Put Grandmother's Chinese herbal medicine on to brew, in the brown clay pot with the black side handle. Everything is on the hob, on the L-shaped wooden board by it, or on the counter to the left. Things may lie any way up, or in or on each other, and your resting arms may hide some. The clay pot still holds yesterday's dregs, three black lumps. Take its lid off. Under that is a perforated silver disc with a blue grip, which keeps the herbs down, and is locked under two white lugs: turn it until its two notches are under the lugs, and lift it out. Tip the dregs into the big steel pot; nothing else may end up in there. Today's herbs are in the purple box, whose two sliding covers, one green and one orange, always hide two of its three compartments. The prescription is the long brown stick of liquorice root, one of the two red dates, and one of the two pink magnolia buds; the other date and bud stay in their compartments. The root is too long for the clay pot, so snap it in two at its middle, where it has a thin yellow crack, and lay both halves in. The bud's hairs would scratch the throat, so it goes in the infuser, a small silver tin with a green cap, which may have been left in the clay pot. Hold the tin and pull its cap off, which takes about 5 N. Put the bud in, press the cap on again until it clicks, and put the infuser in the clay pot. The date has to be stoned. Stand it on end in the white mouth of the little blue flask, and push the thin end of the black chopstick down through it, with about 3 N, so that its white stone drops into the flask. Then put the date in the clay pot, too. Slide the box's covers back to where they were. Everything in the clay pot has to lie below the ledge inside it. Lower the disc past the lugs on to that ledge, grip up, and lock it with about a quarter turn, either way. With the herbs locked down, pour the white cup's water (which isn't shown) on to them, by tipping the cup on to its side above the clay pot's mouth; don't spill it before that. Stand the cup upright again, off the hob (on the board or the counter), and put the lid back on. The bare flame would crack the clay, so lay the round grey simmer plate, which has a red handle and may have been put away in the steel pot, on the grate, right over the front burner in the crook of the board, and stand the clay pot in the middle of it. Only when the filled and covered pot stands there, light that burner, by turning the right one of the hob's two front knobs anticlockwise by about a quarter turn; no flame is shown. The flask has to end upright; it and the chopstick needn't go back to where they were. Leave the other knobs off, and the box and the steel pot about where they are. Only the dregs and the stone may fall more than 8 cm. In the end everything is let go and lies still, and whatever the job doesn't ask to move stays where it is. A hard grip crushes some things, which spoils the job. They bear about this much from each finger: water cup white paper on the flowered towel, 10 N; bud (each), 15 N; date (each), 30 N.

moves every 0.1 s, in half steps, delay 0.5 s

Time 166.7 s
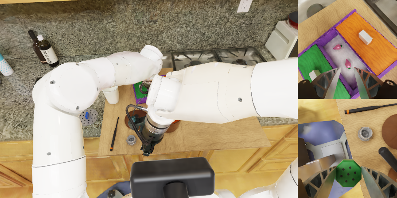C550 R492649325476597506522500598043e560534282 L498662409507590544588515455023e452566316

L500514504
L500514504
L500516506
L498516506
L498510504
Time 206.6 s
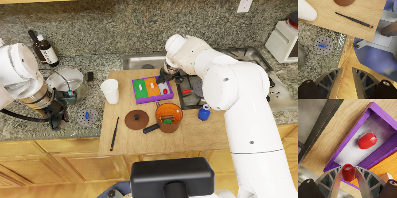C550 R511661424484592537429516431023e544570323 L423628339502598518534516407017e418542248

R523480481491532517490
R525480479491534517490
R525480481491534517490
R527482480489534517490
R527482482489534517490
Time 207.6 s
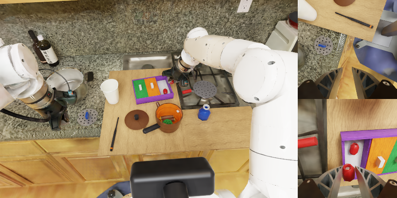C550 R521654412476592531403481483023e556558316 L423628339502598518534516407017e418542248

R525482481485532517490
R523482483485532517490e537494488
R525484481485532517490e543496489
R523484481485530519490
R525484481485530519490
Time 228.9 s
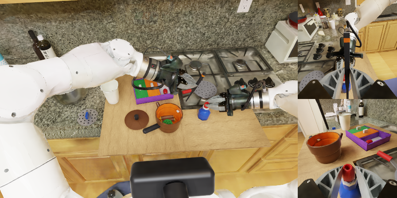C550 R555652374411539523529509595023e612578293 L535615367588547498493508401008e429559304

L431496480509508523494
L431496480509508521494
L433498480507508520494
L433498480507508520494
L431496480509508523494
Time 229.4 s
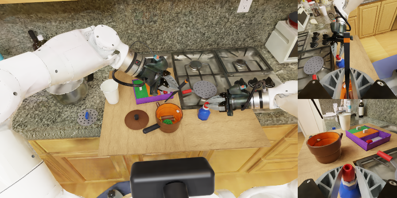C550 R555652374411539523529509595023e612578293 L519614362579562495483513402008e424554297

L433496480509508521494
L435498478509510521494e486492469
L431504478509510523494
L439502480509508521494
L443514481509508523494
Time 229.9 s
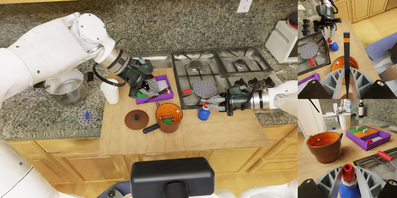C550 R555652374411539523529509595023e612578293 L500615356562578494472516405008e421550289

L441528480509510525494
L455526483507508520494
L463536486507508520494
L465552488509510523494
L469552486507510520494
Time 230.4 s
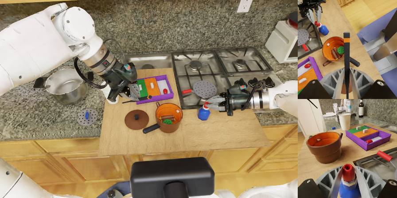C550 R555652374411539523529509595023e612578293 L484616352547588496462516409008e419547282

L473554486507508520494e519484489
L475562488507508520494e522484493
L473564486507510522494
L473564488507510522494
L473564488507508522494
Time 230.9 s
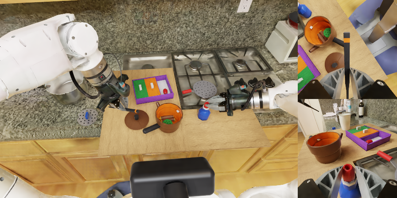C550 R555652374411539523529509595023e612578293 L473627349528596500451514414008e420545278

L473564488507508522494
L473566486505510522494
L473568486505510522494
L475566486507508522494
L485540489503504512494
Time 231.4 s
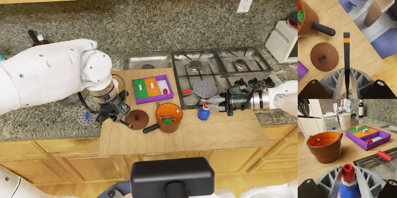C550 R555652374411539523529509595023e612578293 L466642347509599506442510419008e424542277

L491534489500504508494
L490538497502504508494
L490540491502504508494
L490532493502502506494
L492526494502502504494
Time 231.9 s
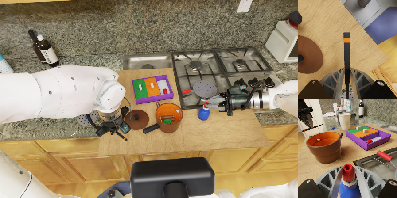C550 R555652374411539523529509595023e612578293 L459658345491599512435503424008e430541281

L496516496
L498512498
L500514500
L500516498
L500516498
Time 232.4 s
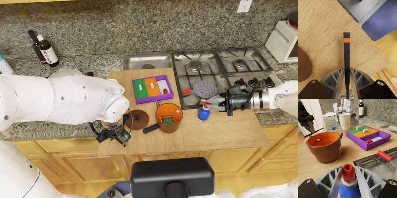C550 R555652374411539523529509595023e612578293 L457666344485598514433501426008e433542285

L498516498
L498512498
L500506498
hold
L500500500500500502520
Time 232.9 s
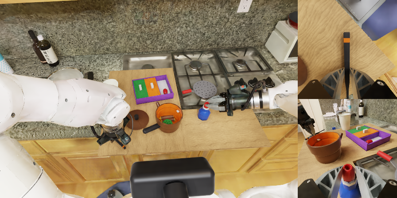C550 R555652374411539523529509595023e612578293 L457670344485598515433501426008e433542287

L500500500500500502520
L502500500500500500514
hold
hold
hold
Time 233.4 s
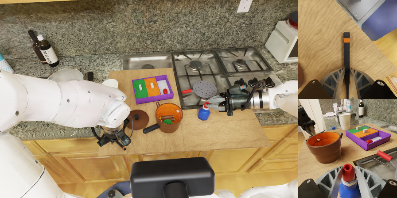C550 R555652374411539523529509595023e612578293 L456672344485598515433500426010e434543288

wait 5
R494476498498500496490 L502470496
R488454497498500492490 L504442492
R470454496497500482490 L490430497
R458474494494502474490 L470434496
R462480494497500480490 L470454496
R466484492497498480490 L464460498
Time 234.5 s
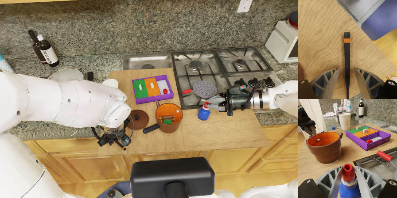C550 R556652374412541523529510595023e611576292 L456670343484598513433499426026e433542286

R468490492493502478490 L452456495
R462486492495500478490 L448452497
R464488492493500476490 L448450497
R462490492493502476490 L446450497
R462488494495500478490 L450452499
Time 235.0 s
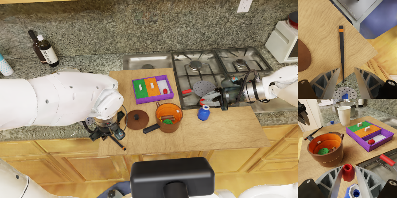C550 R549646373421557522533509594023e607564288 L452656341484598514432500426026e429539274

R465492490493500476490 L450452499
R462494492494502474490 L448448497
R462496492495500478490e453468507 L450450497e492502461
R464500492493500478490e451474509 L450452499e496502466
R464502492493502476490 L448452497
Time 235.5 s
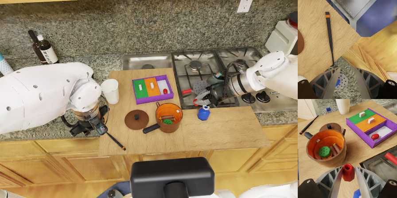C550 R541644371434572520537508593023e598554288 L440645340484598514432500426026e423539264

R464502492493500478490 L452454497
R478504493497498486490 L470472498
R476506495495500484490 L488490499
R468506492493504478490
R464504494495500478490 Le514492499
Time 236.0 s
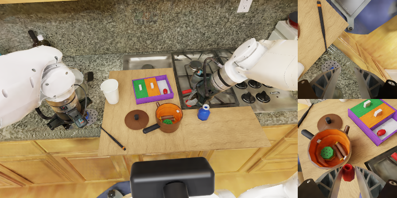C550 R532643369453587516541505591023e585545290 L427632339484598514432500426026e419541254

R480504497497500488490 Le516490499
R484502497497500490490
R484502495497500488490
R478502495497500490490
R482504495496500492490
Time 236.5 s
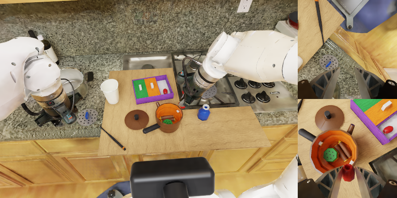C550 R526644368467593513542503591023e574541292 L423628339484598515433500426026e418541252

R484502497496500492490
R484502495496500492490
R484502495496500492490
R486502495
R492500498
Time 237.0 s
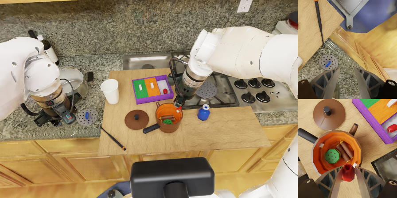C550 R522645367477597510543501590023e565540294 L423628338484598515433500426026e420541251

R496500498 Le510494501
Le510494501
hold
hold
hold
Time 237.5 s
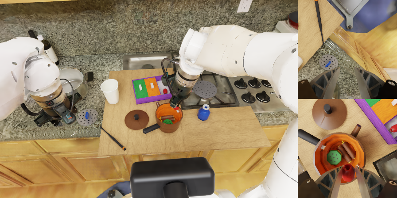C550 R520645366483598508543500590023e559540295 L423628339484598515433500426026e420540251

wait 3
R477516509498500496490
R457530517498500492490
R467550512498498492490
R488556505
R498538502
R500532498
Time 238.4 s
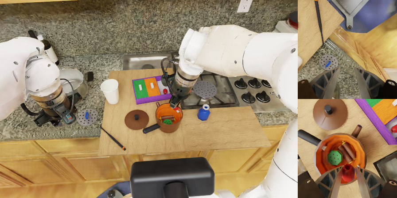C550 R519645367483598508544501590023e558540296 L423628338484598515433500426026e421540251

R502532500
R502534498
R502526500
R504518498
R504516498
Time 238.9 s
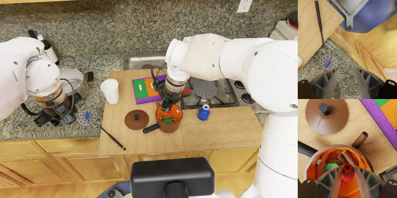C550 R513655369486599507543500590023e552544303 L423628338484598515433500426026e421540251

R504514500
R504516500
R504516500
R504516500
R504512500
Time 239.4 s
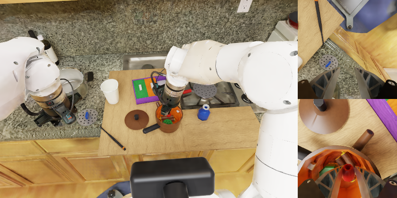C550 R513661369486599507543500590023e552546305 L423628338484598515433500426026e421540251

R502508500
R502504500
R504502500500500498514
R504502500500500498509
hold
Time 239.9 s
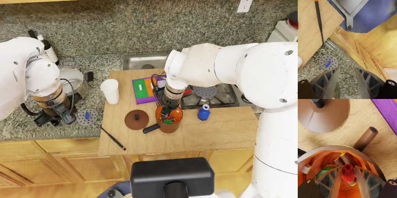C550 R513665369486599507543500590023e552548306 L423628338484598515433500426026e421540251

hold
hold
hold
hold
hold
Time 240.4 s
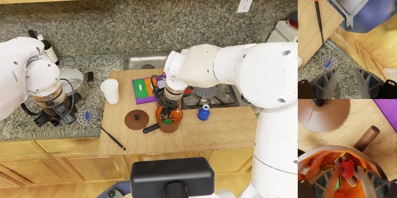C550 R513665368487599507543500590032e551548307 L423628338484598515433500426026e421540252

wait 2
R500478500 L517510523500492496474
R500458500 L535520546503484490474
R498444504 L543526555503482490488
R496462504 L526518536502488494500
R504468500 L528520538502490494500
R516464493502498500500 L537522550503484490500
R522458493 L543528555503482490500
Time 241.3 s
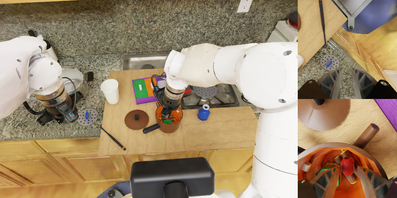C550 R514663368488599506543500590032e551547306 L425629342486598515436502423006e422539254

R514472495 L526518536502488494500
R529482490502496500500 L528518536502490492500
R547484481502494498500 L537522550505484490500
R557480477502496498500 L543528555503482490500
R535486484 L530518536500490494500
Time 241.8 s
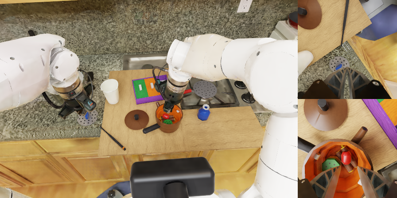C550 R517653368488599507542498591032e554543300 L435636355492598516451510414000e426539268

R539488484500496500500 L530518538502490494500
R553488479502494498500 L537520550505484490500
R564484476502494498500 L543524555505482490500
R537488482 L528516538502488494500
R539486484502496498500 L532514538504490494500
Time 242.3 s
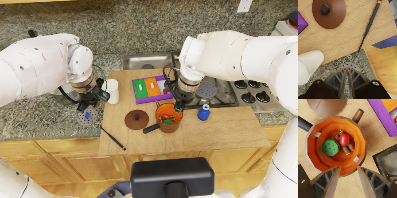C550 R526649365490599509539496592032e559539294 L442640364497598518462515409000e429540278

R551480479504494498500 L539514550506484492500
R560476475504494498500e547494457 L547518555507482490500
R537484484e536498472 L530512538504488492500
R533482484502496500500 L530510538504490494500
R547474479502494498500 L539510550506484492500
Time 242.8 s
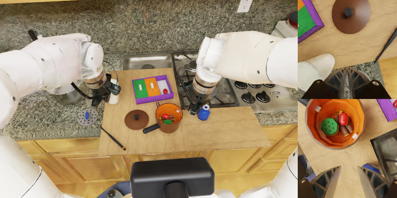C550 R539647360492599510535494594032e565537288 L450645375501598521475521406000e433543288

R557468479502494498500 L549514557506482492500
R535478486 L532510538504488494500
R535476486502496500500 L534508538504490494500
R547470481504494498500 L539510550506484492500
R553466481504494498500 L547512555508484492500
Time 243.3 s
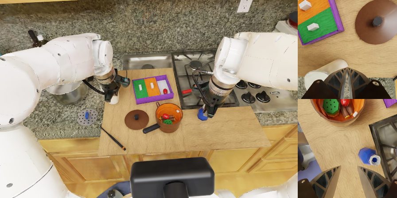C550 R554642355495599512529490595032e573535278 L460648389505596528492528404000e437547296

R533476486 L532510538504488494500
R527480490502498500500 L528508532504490494500
R527480490504496498500 L524508531504490496500
R525482489 L527508526502492496500
R519486489 L521506523502494496500
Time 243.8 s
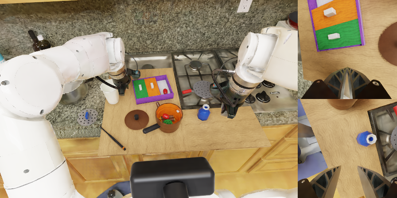C550 R565636351497599514525488596032e577534270 L468650400506594534505533406000e442552304

R517488491500498500500 L517504519502494496500
R512490495 L513504515
R510492497 L513504511502496498500
R508492496502498500500 L512504509
R508492496 L512504509500498498500
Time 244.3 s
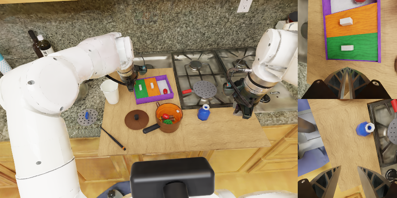C550 R574631348498599515522486596032e579534263 L475651408507592538516536408000e446557309

R508492494 L509504511500496498500
R508494494 L510504509
R502496498 L508504504
L504502500
L502502498
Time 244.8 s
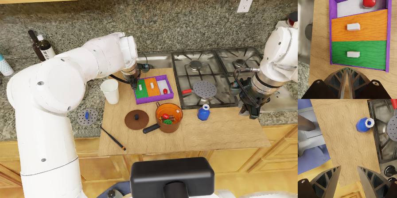C550 R577629347499599516521484597032e580535261 L477652411506592540519538409000e448559311

L502502498
L502502498
L502502498
hold
hold
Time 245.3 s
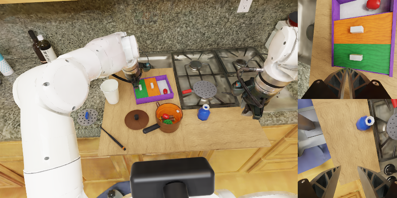C550 R578628347499599516521485597032e581535260 L478652413506591540521538410000e449560312

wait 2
L502528502
L504554504502498498500
L510556501
L514544499
L536522508
L547508511
L542500508
L534500506
L532500506
L534500506
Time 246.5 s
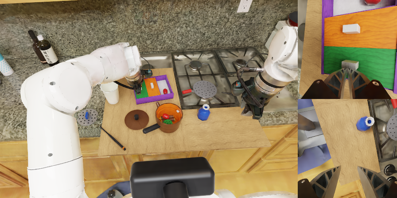C550 R578628347498599516521485597032e581535259 L481663414506591540522538410000e450565315

L528500504
L522500503
L520500503
L520500503
L520498503
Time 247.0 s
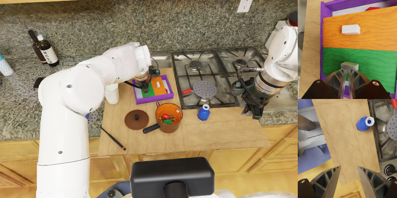C550 R578628347498599516521485597032e581535259 L489663416506591541522538410000e456568317

L520498501
L514500501
L508500500
L504500500
L504500500
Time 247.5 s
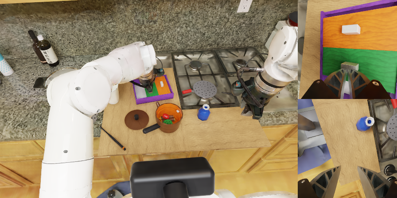C550 R578628347498599516521485597032e581535259 L493663417506591541522538410000e458569318

L504500500
L504500500
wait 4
L492466496498498500500
L482432493498494498500
L462400494500478494526
L451398485498466492526
L447422479499468490518
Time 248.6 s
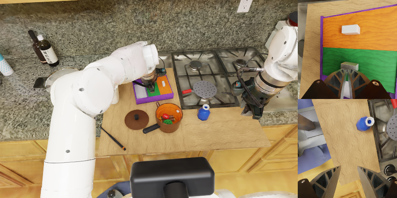C550 R578628347498599516521485597031e581535259 L495663417507591541522538410000e459569318

L443448475498472492500
L445468477498478494500
L445480477498480494500
L436492470498476494500
L430496468498476494500
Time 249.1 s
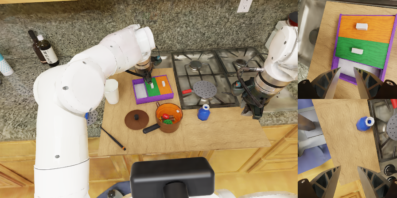C550 R578628347498599516521485597031e581535259 L488645413505592539538534414024e456561313

L457496479498486496500e487478477
L453496481498484496500e493478476
L436498472498480498500
L420498467498476496500
L451500479498484496500
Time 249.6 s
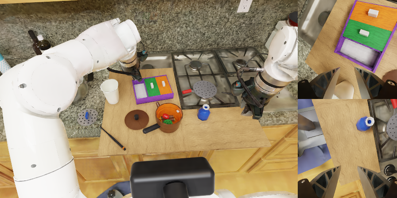C550 R578628347498599516521485597031e581535259 L474640406503592538558530424025e446554306

L451500479498484496500e495484478
L440500470496480496500e494478472
L418496467496474498500
L447498479498484498500
L451498479498484496500
